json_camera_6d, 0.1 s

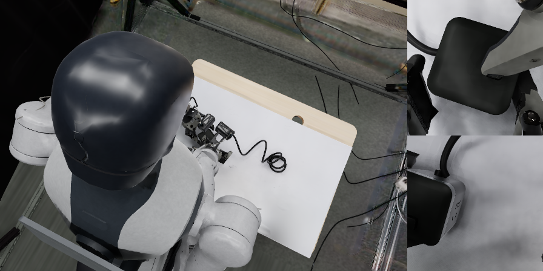R 54 43 1261, 25 -25 94, 78 62 -4, 121. L 7 2 1297, 60 63 50, -62 76 -20, 69. Camera 1291, 0 -26 -96
{"right": {"position": [0.054, 0.043, 1.261], "rotation": [0.570, -0.744, -0.349, 0.784, 0.620, -0.042], "gripper": 0.121}, "left": {"position": [0.007, 0.002, 1.297], "rotation": [0.504, 0.186, -0.844, -0.622, 0.756, -0.205], "gripper": 0.069}}

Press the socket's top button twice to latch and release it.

{"right": {"position": [0.057, 0.046, 1.268], "rotation": [0.562, -0.752, -0.346, 0.789, 0.613, -0.051], "gripper": 0.121}, "left": {"position": [0.007, 0.002, 1.297], "rotation": [0.504, 0.186, -0.844, -0.622, 0.755, -0.206], "gripper": 0.050}}
